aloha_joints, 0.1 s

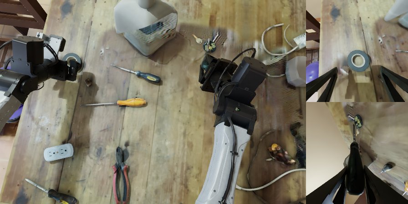R joints -15 146 138 -32 -28 95, 659 -323 158, 77 28 -57, -63 25 -73, 35. L joints -7 148 133 -39 0 0, 634 153 71, 58 -7 -81, -12 -99 0, 97. Camera 385 -163 744, 21 -1 -98, 11 -99 4
[-0.121, 2.579, 2.321, -0.683, 0.002, -0.001, 0.99, -0.254, 2.549, 2.407, -0.562, -0.482, 1.663, 0.36]

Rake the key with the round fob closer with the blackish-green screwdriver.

[-0.121, 2.579, 2.321, -0.683, 0.002, -0.001, 0.99, -0.250, 2.539, 2.414, -0.536, -0.488, 1.658, 0.00]
